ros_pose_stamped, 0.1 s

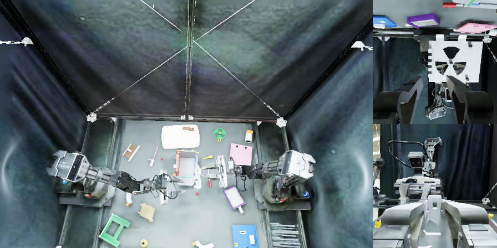R 48 -75 215, -9 98 17, 100 9 -1, 20. L -16 10 183, 8 -97 -23, 100 8 -1, 33. Camera -212 12 1254, 44 -1 -90, 2 -100 2
right_pose: {position: {x: 0.0481, y: -0.0750, z: 0.2145}, orientation: {x: -0.437, y: -0.475, z: -0.513, w: 0.566}}
right_gripper: {position: 0.0196}
left_pose: {position: {x: -0.0157, y: 0.0099, z: 0.1828}, orientation: {x: 0.531, y: 0.579, z: -0.421, w: 0.454}}
left_gripper: {position: 0.0329}

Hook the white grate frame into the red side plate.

right_pose: {position: {x: 0.0478, y: -0.0750, z: 0.2148}, orientation: {x: -0.437, y: -0.475, z: -0.513, w: 0.566}}
right_gripper: {position: 0.0004}
left_pose: {position: {x: -0.0237, y: -0.0046, z: 0.1880}, orientation: {x: 0.516, y: 0.562, z: -0.433, w: 0.479}}
left_gripper: {position: 0.0335}
